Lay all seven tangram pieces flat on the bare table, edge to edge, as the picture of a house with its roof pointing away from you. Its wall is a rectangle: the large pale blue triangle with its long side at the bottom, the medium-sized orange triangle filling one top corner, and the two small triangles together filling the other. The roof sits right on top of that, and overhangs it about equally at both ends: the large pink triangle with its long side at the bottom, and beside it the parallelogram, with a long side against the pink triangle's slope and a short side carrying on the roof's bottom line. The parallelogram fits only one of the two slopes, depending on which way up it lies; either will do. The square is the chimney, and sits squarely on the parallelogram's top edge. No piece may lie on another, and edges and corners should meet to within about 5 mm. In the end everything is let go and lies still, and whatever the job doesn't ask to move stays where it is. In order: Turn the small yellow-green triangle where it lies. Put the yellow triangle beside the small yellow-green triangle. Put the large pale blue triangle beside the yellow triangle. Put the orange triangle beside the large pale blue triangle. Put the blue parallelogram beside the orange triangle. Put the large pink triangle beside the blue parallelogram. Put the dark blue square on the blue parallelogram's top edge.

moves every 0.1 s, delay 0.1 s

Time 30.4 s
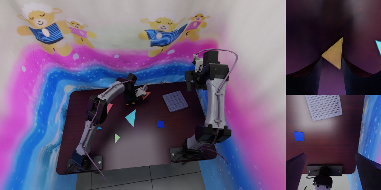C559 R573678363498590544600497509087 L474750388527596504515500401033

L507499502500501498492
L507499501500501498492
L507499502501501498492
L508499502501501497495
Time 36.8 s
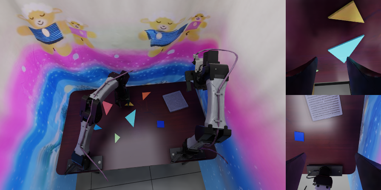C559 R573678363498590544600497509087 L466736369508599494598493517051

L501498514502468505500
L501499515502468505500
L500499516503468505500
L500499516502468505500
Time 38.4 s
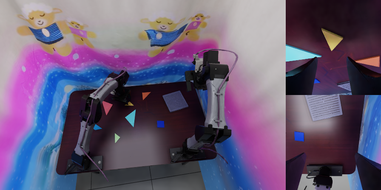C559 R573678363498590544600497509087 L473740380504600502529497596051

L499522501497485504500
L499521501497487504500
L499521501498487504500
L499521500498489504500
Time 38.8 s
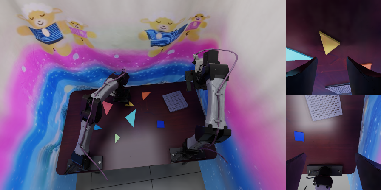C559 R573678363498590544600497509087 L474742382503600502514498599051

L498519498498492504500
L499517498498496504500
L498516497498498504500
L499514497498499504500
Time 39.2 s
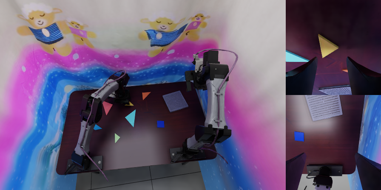C559 R573678363498590544600497509087 L474744383503600501506498600051

L499513497498500504500
L499513497498500504500
L499513497499500504500
L499512497499500504500
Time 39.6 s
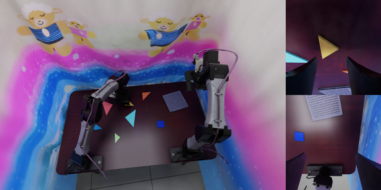C559 R573678363498590544600497509087 L474745383503600501506499600051

L499512497499500504500
L499511497499500504500
L499511497499500504500
L499511497499500504500
L499511497498500504500
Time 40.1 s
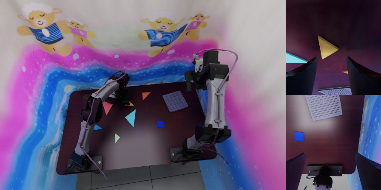C559 R573678363498590544600497509087 L474745383503600501506499600051

L499510497498500503500
L500507497
L501503499
L501502498
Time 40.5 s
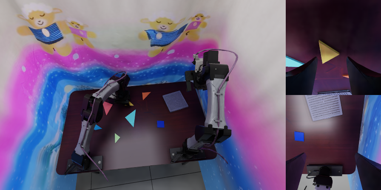C559 R573678363498590544600497509087 L474747382501600500505500600051

L501502498
L501502498
L501502498
L501502498
L501502499
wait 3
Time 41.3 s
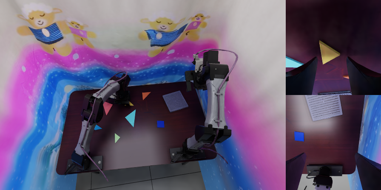C559 R573678363498590544600497509087 L474748382500600500505500600051

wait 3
L500498501
L501498501
L501498501
L501501500
L502504500501501500500
L501505498
L501506497500501501495
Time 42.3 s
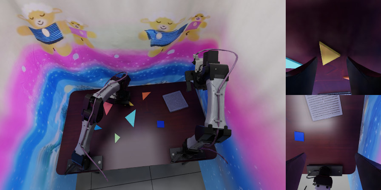C559 R573678363498590544600497509087 L474749382500600500506500600051

L499508496499501501495
L499506497500501501495
L499506497
L498505496
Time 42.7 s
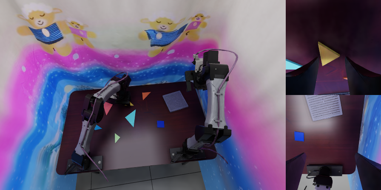C559 R573678363498590544600497509087 L475749382500600501506499600045

L499504497
L499503497
L499503497
L499503497
L499503497
L499502497
L499502498
L499502498
L499502498
L499502498
L499502498
L499502498
L498503497
L498504496
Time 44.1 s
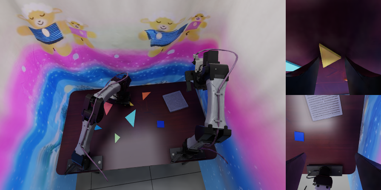C559 R573678363498590544600497509087 L475750382499600501506499600044

L498502496
L498502497
L498502497
L498502497
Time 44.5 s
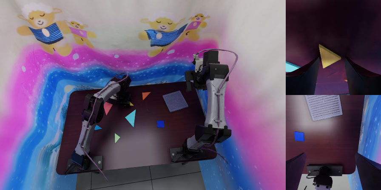C559 R573678363498590544600497509087 L475750382499600501506499600044

L499502498
L500501499
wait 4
L500501500500500500495
L500501501500500500495
L500501500500500500492
L500501500500500500492
L500501500500500500492
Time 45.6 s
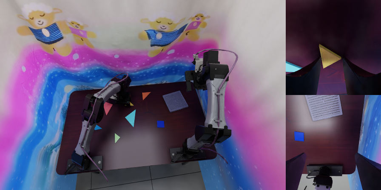C559 R573678363498590544600497509087 L475750382499600501506499600036

L499501500500500500492
L500501500500500500492
L500501500500500500495
L500501500500500500495
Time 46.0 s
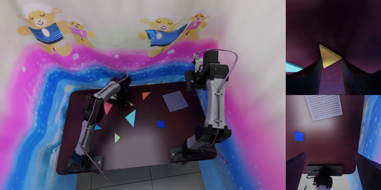C559 R573678363498590544600497509087 L475750382499600501506499600033

L502479505505500497506
L505458511510500495500
L503458501507504496500
L501458491504508498500
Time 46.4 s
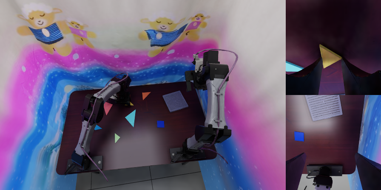C559 R573678363498590544600497509087 L475749382500600502507498600033

L501465479501516499500
L501473470499522500500
L501478467499526500500
L502478468500527499500
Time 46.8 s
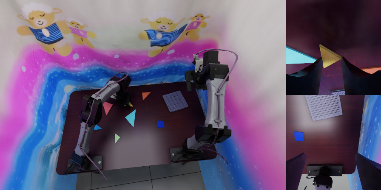C559 R573678363498590544600497509087 L474744375499600500521500598033

L502478471502528498500
L502478473503529498500
L502479475503529497500
L503481478504529497500
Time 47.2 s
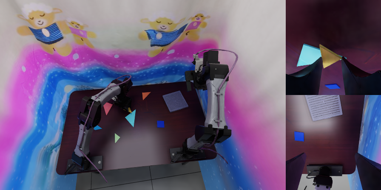C559 R573678363498590544600497509087 L474743365497600497546504589033

L502482479504529496500
L501482479504529496500
L499482479504529496500
L499482479504529496500
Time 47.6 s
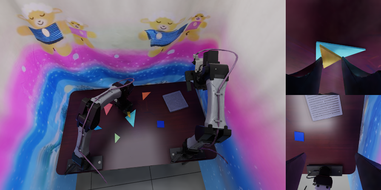C559 R573678363498590544600497509087 L473743357497600497569504572033

L499482480504529496500
L499482480504529496500
L498483481504529496500
L497484482504529496500
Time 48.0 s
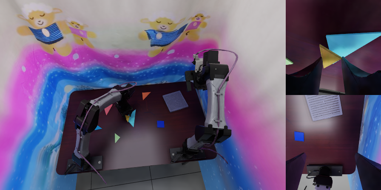C559 R573678363498590544600497509087 L471742350497600497586504551033

L496484483503529496500
L496485483503529496500
L496485483504529496500
L496485483504529496500
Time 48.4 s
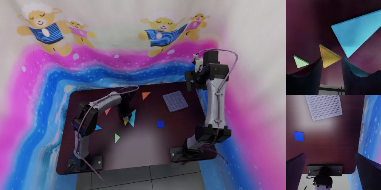C559 R573678363498590544600497509087 L469742344497600497597503525033

L495485484503529496500
L495486486503529496500
L494487487503529496500
L495487487504530496500
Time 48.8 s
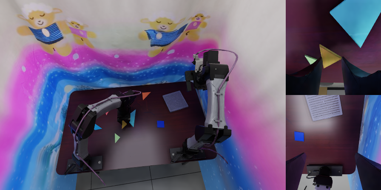C559 R573678363498590544600497509087 L466741338497600497600503497033

L495487487504530496500
L494487488503529496500
L493487489503529496500
L493488490503529496500
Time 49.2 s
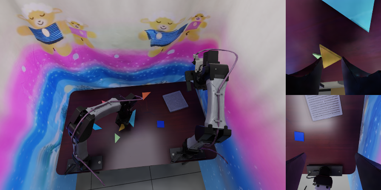C559 R573678363498590544600497509087 L463741334497600497595502469033

L494488491503529495500
L495489491503529495500
L494489491503529496500
L495489491503529496500
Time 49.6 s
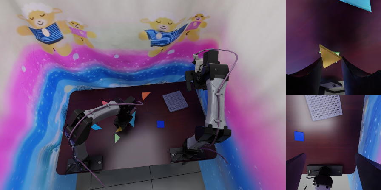C559 R573678363498590544600497509087 L460741330498600497583500444033

L495489493503529496500
L495490494503529495500
L496494497503529495500
L498498499503530496500
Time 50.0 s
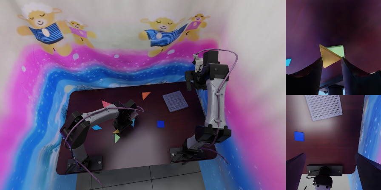C559 R573678363498590544600497509087 L458740328498600498564499423033

L500505502502529496500
L502508504502527496500
L502506504502521497500
L502507503501520498500
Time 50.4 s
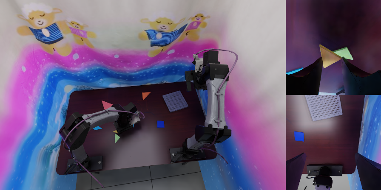C559 R573678363498590544600497509087 L458744329500600499542499409033

L502508503501518498500
L501509503500517499500
L500507501500515499500
L501507501500513499500
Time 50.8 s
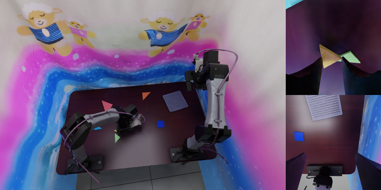C559 R573678363498590544600497509087 L458746330501600500526499403033

L502507501500513499500
L502506501500511499500
L501505500500508499500
L501504500500505499500
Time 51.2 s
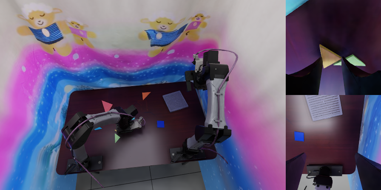C559 R573678363498590544600497509087 L459749331501600500515499401033

L501502500
hold
hold
hold
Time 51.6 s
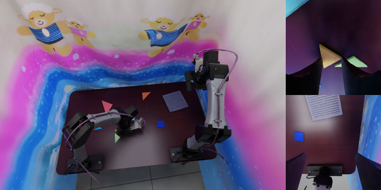C559 R573678363498590544600497509087 L459750331501600499513499401033

L501500499500501499514
L501499499500501499507
hold
hold
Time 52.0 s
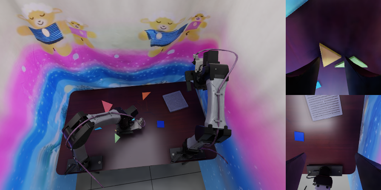C559 R573678363498590544600497509087 L459750331501600499512499401041

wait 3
L506486505504500495500
L512473510508500491500
L506467517506500493500
L497468522502500497500
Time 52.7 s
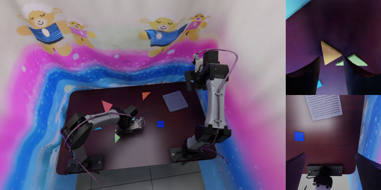C559 R573678363498590544600497509087 L460747332504600502512502401040

L491475525499500501495
L488480528498499502495
L495497520498500502492
L500510512499500501492
